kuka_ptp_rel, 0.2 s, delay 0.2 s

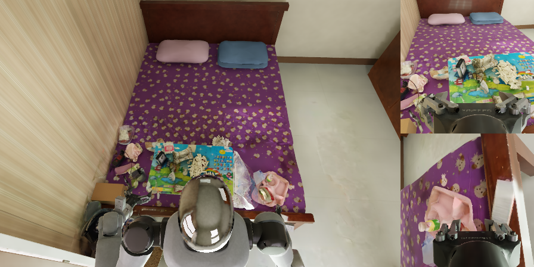R joints -79 66 22 46 120 2 -9, 316 -507 60, 66 -26 -71, -71 12 -70, 48. L joints 129 -72 -74 -136 -29 32 31, 294 337 511, 77 -22 -60, -25 -97 4, 102. Camera -157 3 1712, 56 2 -83, 0 -100 -2

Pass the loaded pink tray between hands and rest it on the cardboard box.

R: PTP_REL {A1 0.05, A2 0.00, A3 0.00, A4 -0.03, A5 -0.01, A6 0.00, A7 0.01}
R: GRIP(47.7)
